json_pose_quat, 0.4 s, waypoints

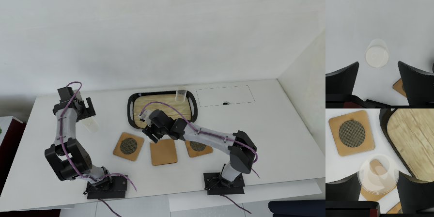R 233 64 146, 35 56 -75, 85 -53 0, 66. L 331 445 154, 46 18 -87, 37 -93 0, 87. Camera -105 34 962, 51 -3 -86, -3 -100 1
{"right": {"position": [0.233, 0.064, 0.146], "rotation": [0.173, -0.818, -0.452, -0.311], "gripper": 0.066}, "left": {"position": [0.331, 0.445, 0.154], "rotation": [0.047, -0.950, -0.181, -0.248], "gripper": 0.087}}

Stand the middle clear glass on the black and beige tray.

{"right": {"position": [0.359, 0.134, 0.157], "rotation": [0.162, -0.836, -0.401, -0.338], "gripper": 0.050}, "left": {"position": [0.330, 0.444, 0.154], "rotation": [0.046, -0.950, -0.183, -0.248]}}
